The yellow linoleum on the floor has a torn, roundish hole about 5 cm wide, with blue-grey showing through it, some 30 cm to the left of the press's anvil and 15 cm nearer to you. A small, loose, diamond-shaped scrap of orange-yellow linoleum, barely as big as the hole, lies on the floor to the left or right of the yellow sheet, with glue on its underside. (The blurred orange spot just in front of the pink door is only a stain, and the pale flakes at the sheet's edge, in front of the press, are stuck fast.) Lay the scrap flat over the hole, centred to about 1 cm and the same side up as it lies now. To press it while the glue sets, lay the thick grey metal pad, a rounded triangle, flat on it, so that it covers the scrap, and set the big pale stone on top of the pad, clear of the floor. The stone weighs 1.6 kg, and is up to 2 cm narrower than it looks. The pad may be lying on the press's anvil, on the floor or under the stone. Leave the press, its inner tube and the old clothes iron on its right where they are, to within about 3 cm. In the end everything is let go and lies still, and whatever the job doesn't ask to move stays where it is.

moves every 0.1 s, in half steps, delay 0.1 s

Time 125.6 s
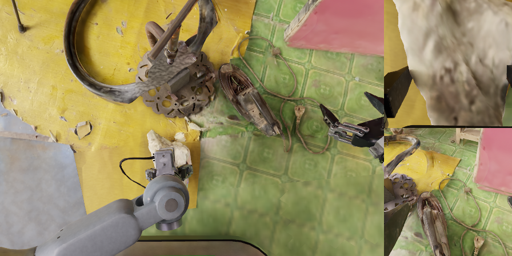C584 R578637282478559578596499527101e611590135 L484715241496599515599502511092e407624188

L501514486
L499514488
L499514488
L497514488
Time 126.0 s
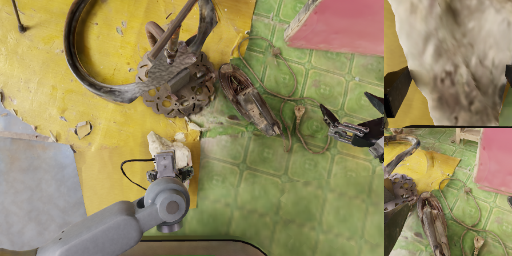C584 R578637282478559578596499527101e611590135 L485717240496599515599502511092e407624187

L497514490
L497510492
L494508494
L494506496500500500514
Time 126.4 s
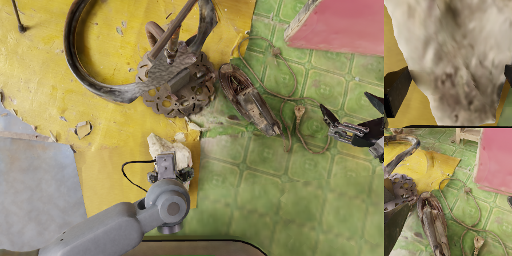C584 R578637282478559578596499527101e611590135 L485718239496599515599502511092e408624187

L494506496500500500510
L494506496500500500508
L491510489
L491510487
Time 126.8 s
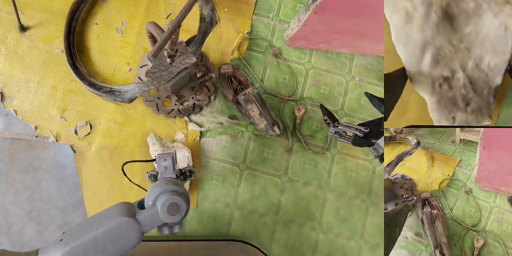C584 R578637282478559578596499527101e611590135 L486718240498599516599501511100e407624187

L493508490
L497504492
L498502496
hold
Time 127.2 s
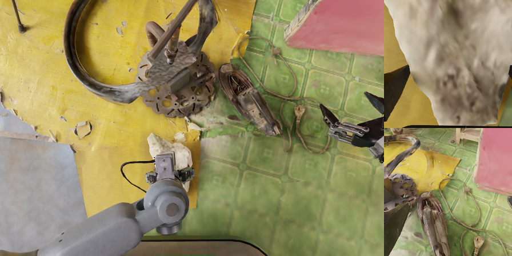C584 R578637282478559578596499527101e611590135 L485718239497599516599501511100e407624186

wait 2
L500506502
L500510502500498500500
L502512504
L504510506
L504510506
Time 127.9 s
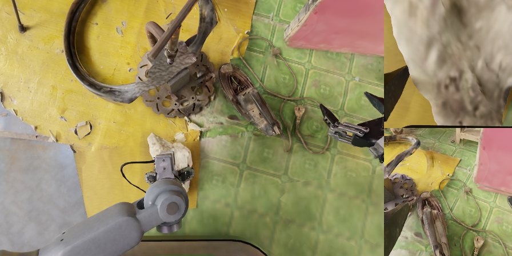C584 R578637282478559578596499527101e611590135 L485721239497599515599502512100e408624186

L504510506500498500500
L505508508
L505508508
L503508510
